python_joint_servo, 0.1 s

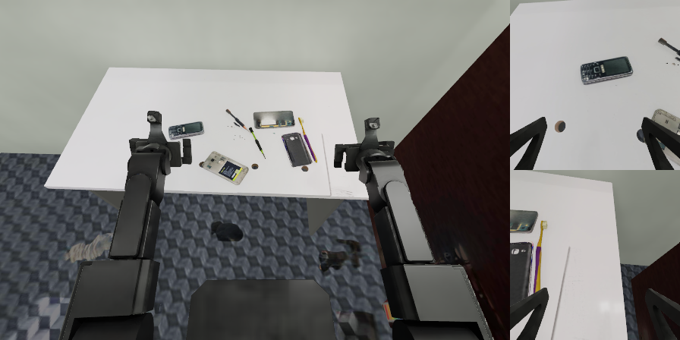R joints -5 8 0 -85 -1 0 34, 600 -265 103, 83 -7 -55, -1 -99 12, 99. L joints 6 -6 1 87 0 2 -42, 602 271 111, 78 12 -61, 7 -99 -11, 99. Torso joints 20. Base. Camera 220 27 632, 50 0 -87, 0 -100 0
right.servo_j([-0.082, 0.135, -0.002, -1.490, -0.017, 0.003, 0.593])
right.gripper.move(0.099)
left.servo_j([0.112, -0.110, 0.021, 1.514, -0.001, 0.039, -0.727])
left.gripper.move(0.099)
torso.move(0.020)
base.move(0.000, 0.000, 0.000)

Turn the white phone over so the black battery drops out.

left.servo_j([0.153, -0.058, 0.036, 1.507, 0.001, 0.100, -0.851])
